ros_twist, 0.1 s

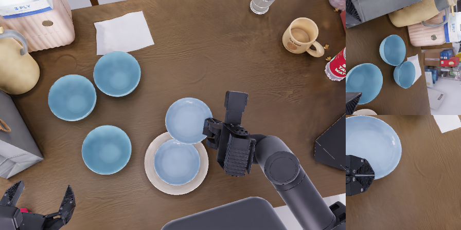R 354 -110 94, 49 6 -87, -24 -95 -20, 2. L 267 318 235, 78 -25 -58, -30 -96 1, 108. Camera 155 44 1114, 23 -5 -97, -19 -98 0

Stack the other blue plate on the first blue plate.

right_twist: {linear: {x: -0.247, y: 0.109, z: -0.017}, angular: {x: -0.12, y: 0.03, z: 0.00}}
right_gripper: {position: 0.000}
left_twist: {linear: {x: 0.000, y: 0.000, z: 0.000}, angular: {x: 0.00, y: 0.00, z: 0.00}}
left_gripper: {position: 0.108}
